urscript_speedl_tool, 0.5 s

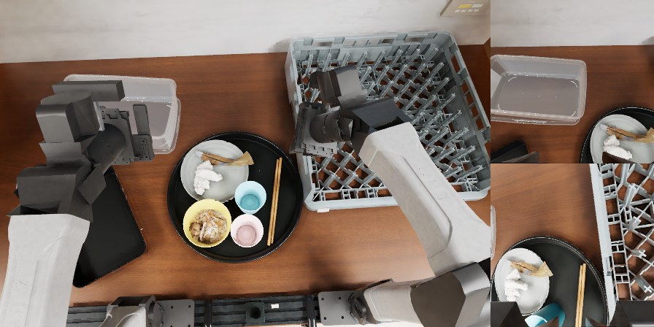R 120 618 270, -27 89 37, 95 30 -4, 31. L -228 539 256, -2 66 75, 100 0 2, 74. Camera 794, 0 93 36, 100 0 0

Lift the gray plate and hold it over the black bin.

speedl(in_tool([-0.039, -0.054, 0.080, 0.12, -0.28, 0.16]), a=5) # right
rq_move(159) # right
speedl(in_tool([0.000, 0.000, 0.000, 0.00, 0.00, 0.00]), a=5) # left
rq_move(1) # left
